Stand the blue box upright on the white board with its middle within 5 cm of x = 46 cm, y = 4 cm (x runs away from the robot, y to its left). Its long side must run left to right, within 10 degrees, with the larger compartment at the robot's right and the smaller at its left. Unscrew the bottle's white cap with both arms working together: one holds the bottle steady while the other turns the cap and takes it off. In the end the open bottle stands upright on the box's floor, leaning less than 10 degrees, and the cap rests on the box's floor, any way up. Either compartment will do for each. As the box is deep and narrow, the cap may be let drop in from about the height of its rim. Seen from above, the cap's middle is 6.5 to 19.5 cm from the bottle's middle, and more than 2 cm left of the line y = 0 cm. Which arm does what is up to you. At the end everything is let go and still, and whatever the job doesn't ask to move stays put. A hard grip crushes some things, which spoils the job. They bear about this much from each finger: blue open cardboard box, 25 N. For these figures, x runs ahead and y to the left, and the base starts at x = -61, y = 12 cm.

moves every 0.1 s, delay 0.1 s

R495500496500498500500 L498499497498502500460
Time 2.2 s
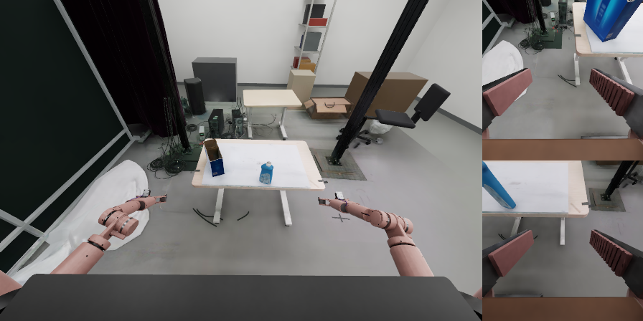C543 R616688375502570571600500497081e614628250 L391686380501568573600501498081e383627254 E500543

R491496495501496499500 L497495496498504500460
R482495489502493499500 L492491490495508501460
R474495484503491500500 L488489484491511501479
R463496474503487500500 L481484478488515502494
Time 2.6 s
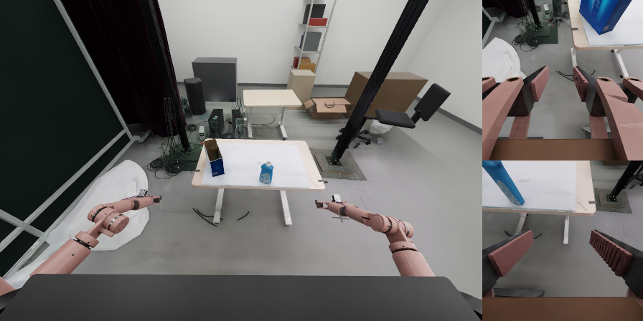C543 R609688370496570572600501505081e616628245 L388685375507574567599501489035e371624255 E500543

R453495467503484499500 L476481471486519503500
R449494464504482500500 L470476465483523506500
R445494462504481501500 L465474459481526509500
R443495459503481501500 L462473459481526511500
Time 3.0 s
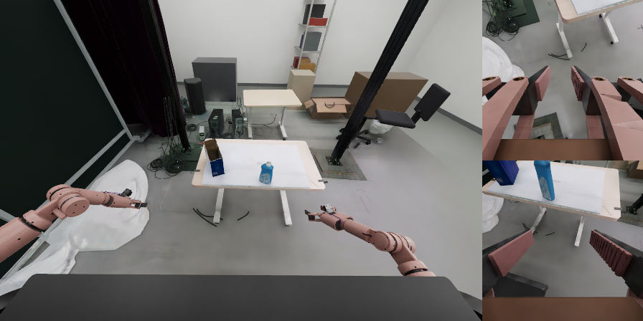C543 R587686356477566572596502529081e622625234 L378677359519589541591500458032e342606263 E500543

R444494460504481501500 L462473459482525513500
R443494460504480501500 L467476465486523513500
R444494460503480501500 L473480471489520512500
R444493461503481502500 L478483478491515510500
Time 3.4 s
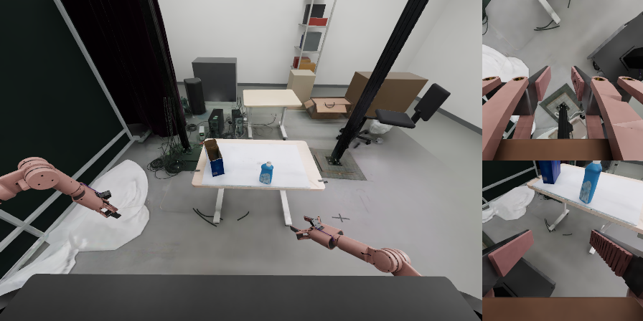C543 R562684338456562565583502556081e631620229 L363667341511599510569500427032e327583273 E500543

R443494461503481502500 L483487483494512508500
R442493461503481502500 L489492489497508506500
R443493460503480503500 L495494495499504503500
R443493461503480503500 L498497499
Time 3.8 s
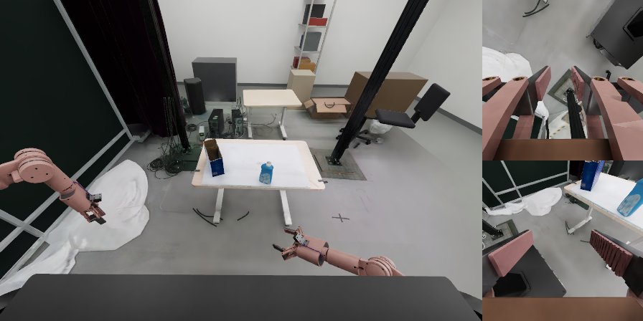C543 R536681320436558551563502577081e635619234 L357662333501600500556500417032e325575277 E500543

R443493461503481503500 L499499502
R447493464503482503500 L500500502
R449494466502483503500 L501500502
R459494474502487502500 L501500502
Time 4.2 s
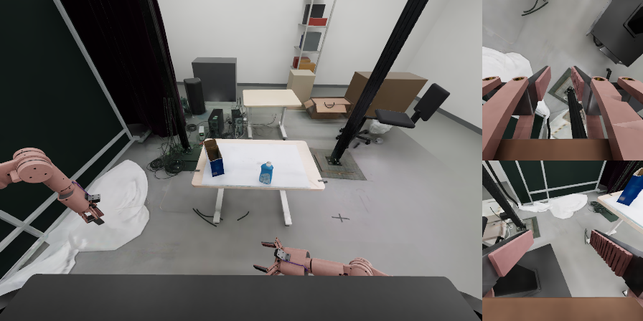C543 R513680303422553532539502592081e634621245 L356662333500600500555500417032e325574277 E500543

R468494480502489502500 L500500503
R479496487501493502500
R487497493501496501500
R493498497502497500500
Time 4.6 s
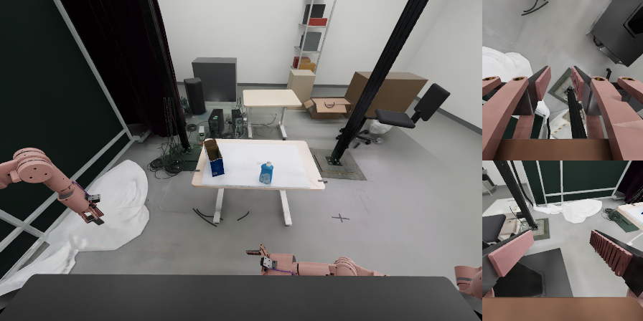C543 R500678295416551521526502597081e629622252 L356662333500600500555500417032e325574277 E500543

R498498501
R500498502
R500498501
hold
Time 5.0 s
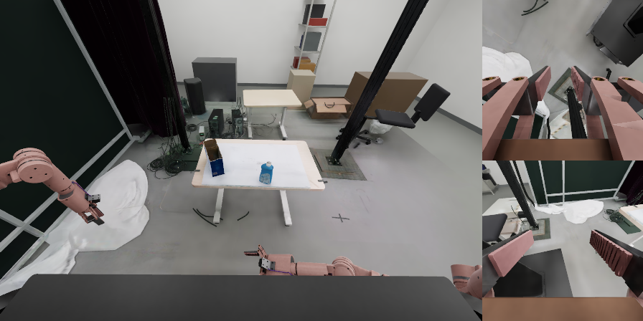C543 R499678294416551520524502597081e628623252 L356662333500600500555500417032e325574277 E500543

R501499502
hold
hold
hold
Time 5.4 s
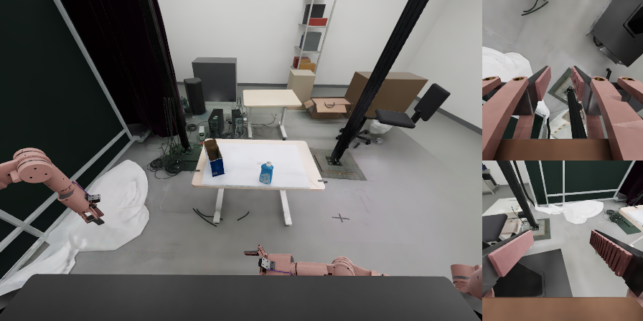C543 R499678295416551520524501597081e628623253 L356662333500600500555500417032e325574277 E500543

B505498499
B509496498
B514494498
B517493498
B518492497
B519492497
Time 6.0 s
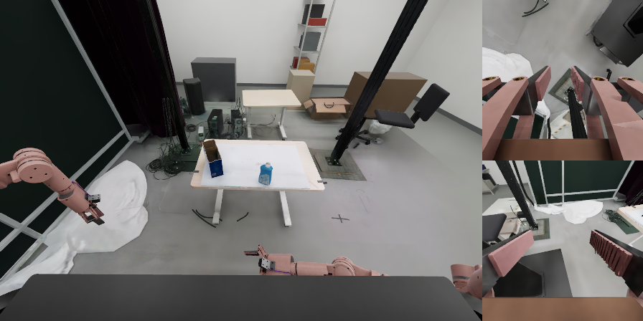C543 R499678295416551520524501597081e628623252 L356662333500600500555500417032e325574277 E500543

B519492497
B519492497
B519492497
B518492497
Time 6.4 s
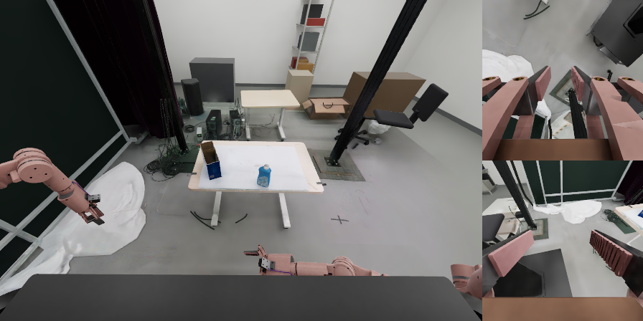C543 R499678295416551520524501597081e628623253 L356662333500600500555500417032e325574277 E500543

B518492497
B518492497
B518492497
B519492497
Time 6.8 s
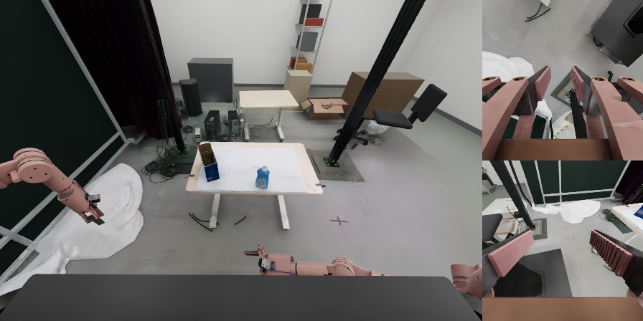C543 R499678295416551520524501597081e628623253 L356662333500600500555500417032e325574277 E500543

B519492497
B519492497
B519492497
B518492497
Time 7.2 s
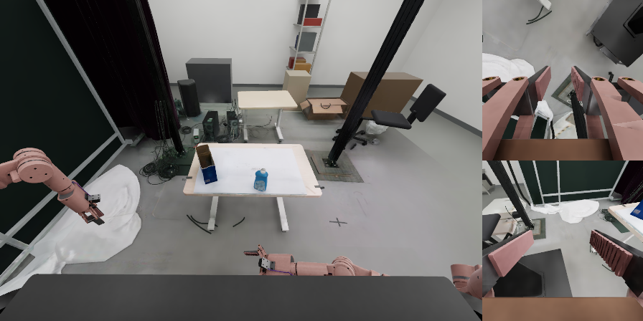C543 R499678295416551520524501597081e628623253 L356662333500600500555500417032e325574277 E500543

B518492497
B518492497
B518492497
B519492497
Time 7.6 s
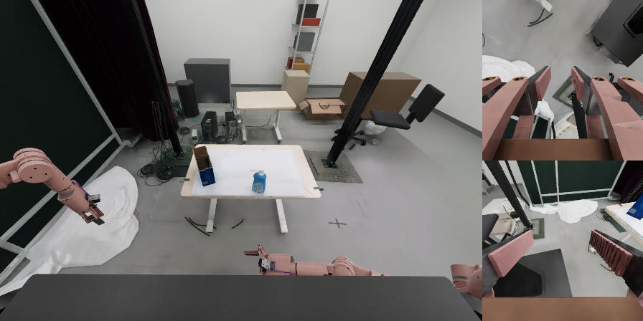C543 R499678295416551520524501597081e628623253 L356662333500600500555500417032e325574277 E500543

B519492497
B519492497
B519492497
B518492497
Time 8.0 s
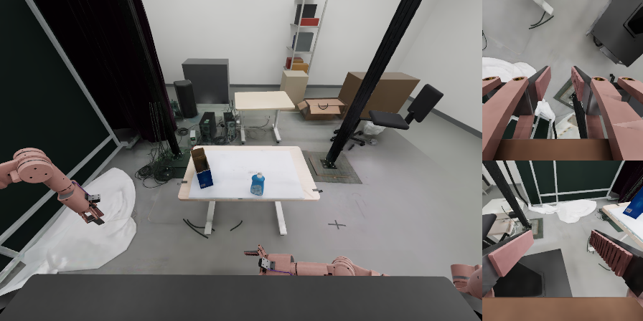C543 R499678295416551520524501597081e628623253 L356662333500600500555500417032e325574277 E500543

B518492497
B518492497
B518492497
B519492497
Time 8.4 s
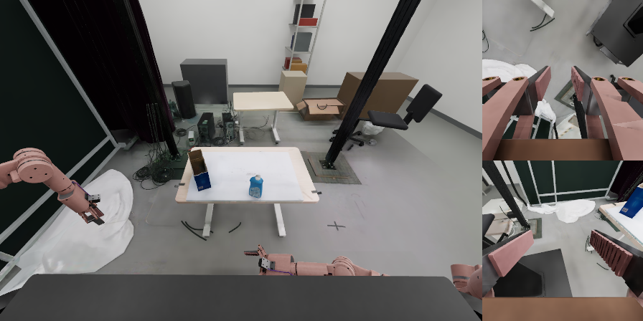C543 R499678295416551520524501597081e628623253 L356662333500600500555500417032e325574277 E500543

B519492497
B519492497
B519492497
B519492497
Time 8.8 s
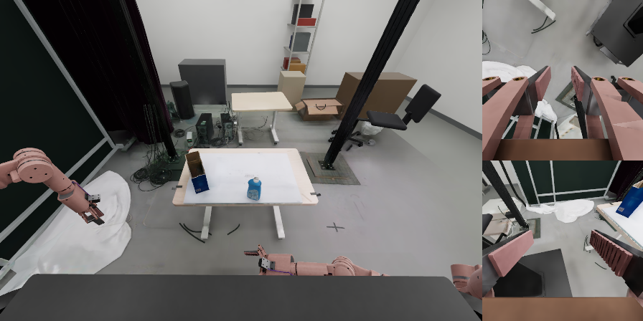C543 R499678295416551520524501597081e628623253 L356662333500600500555500417032e325574277 E500543

B518492497
B518492497
B518492497
B518493497
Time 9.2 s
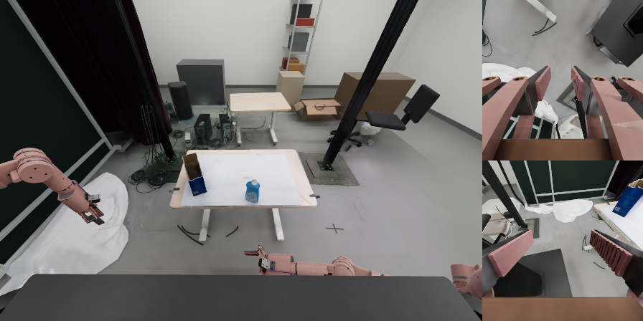C543 R499678295416551520524501597081e628623253 L356662333500600500555500417032e325574277 E500543

B519493497
B519492497
B519492497
B519492497
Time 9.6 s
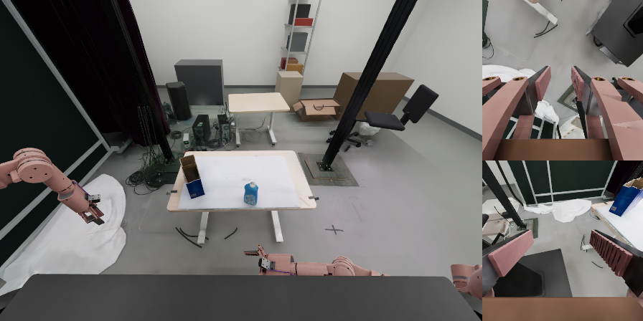C543 R499678295416551520524501597081e628623253 L356662333500600500555500417032e325574277 E500543

B519492497
B518492497
B518492497
B518492497
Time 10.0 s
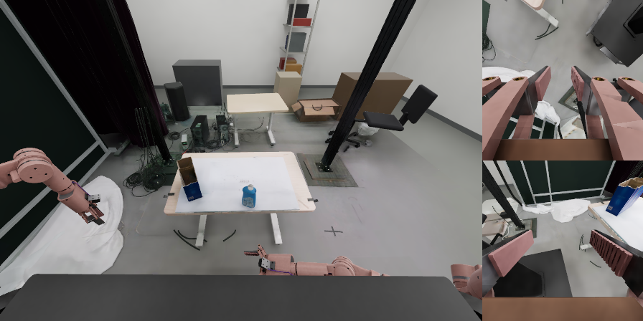C543 R499678295416551520524501597081e628623253 L356662333500600500555500417032e325574277 E500543

B518492497
B519492497
B519492497
B519492497
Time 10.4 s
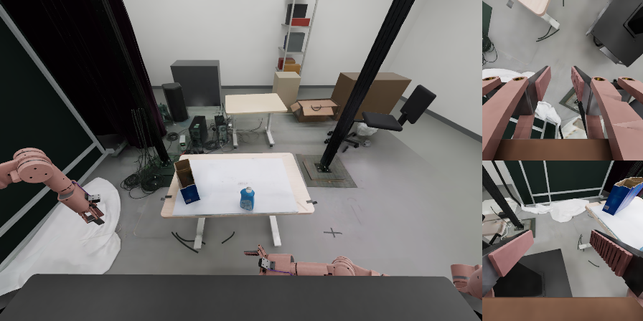C543 R499678295416551520524501597081e628623253 L356662333500600500555500417032e325574277 E500543

B519492497
B519492498
B518492497
B518492497
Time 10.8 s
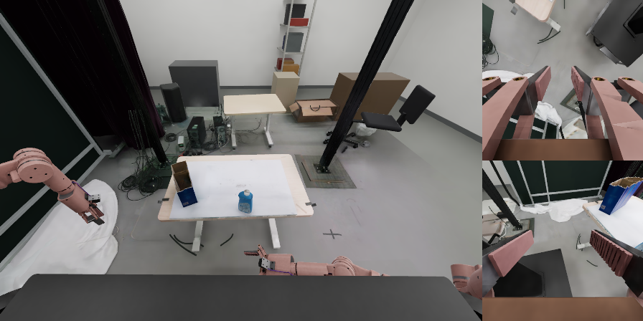C543 R499678295416551520524501597081e628623252 L356662333500600500555500417032e325574277 E500543

B518492497
B519493497
B519493497
B519493497
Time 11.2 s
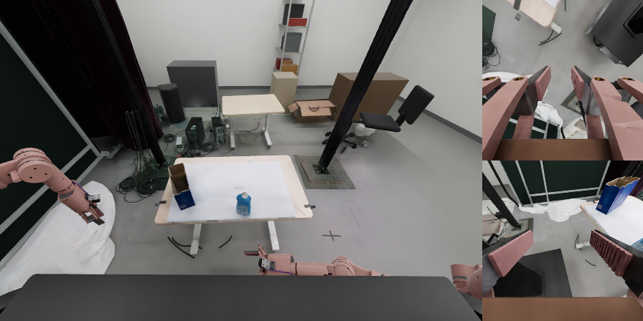C543 R499678295416551520524501597081e628623253 L356662333500600500555500417032e325574277 E500543

B519492497
B518492497
B518492497
B518492497
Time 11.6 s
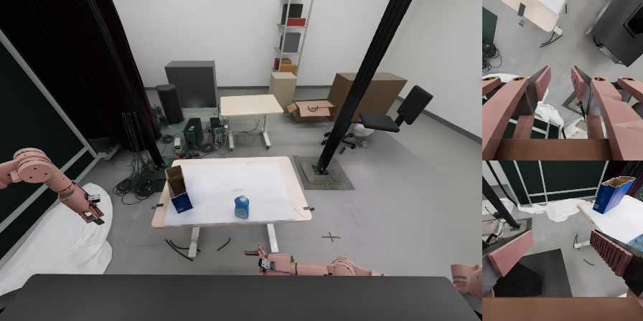C543 R499678295416551520524501597081e628623253 L356662333500600500555500417032e325574277 E500543

B519492497
B519492497
B519492497
B519492497
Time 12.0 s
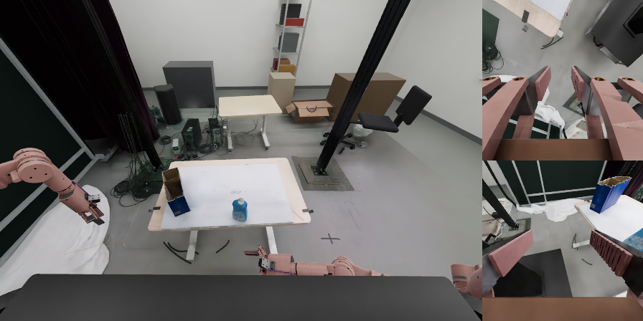C543 R499678295416551520524501597081e628623253 L356662333500600500555500417032e325574277 E500543

B519492497
B518492497
B518492497
B518492497
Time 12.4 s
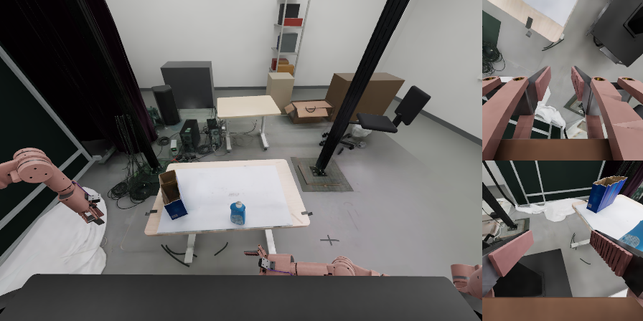C543 R499678295416551520524501597081e628623253 L356662333500600500555500417032e325574277 E500543

B519492497
B519492497
B519492497
B519492497
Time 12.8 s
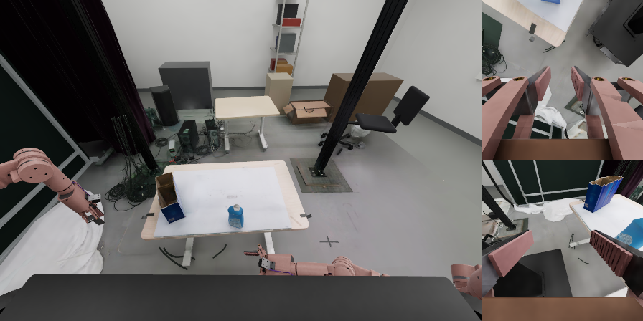C543 R499678295416551520524501597081e628623253 L356662333500600500555500417032e325574277 E500543

B518493497
B518493497
B518493497
B519492497
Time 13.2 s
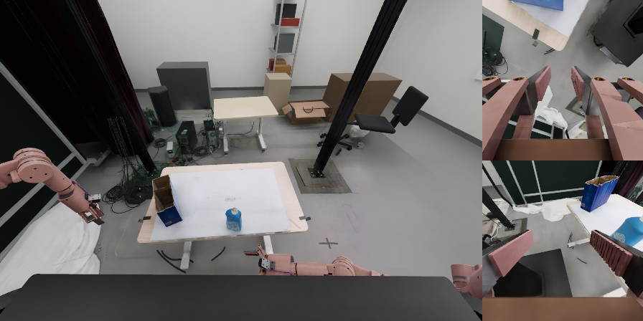C543 R499678295416551520524501597081e628623253 L356662333500600500555500417032e325574277 E500543

B519492497
B519492497
B519492497
B519492497
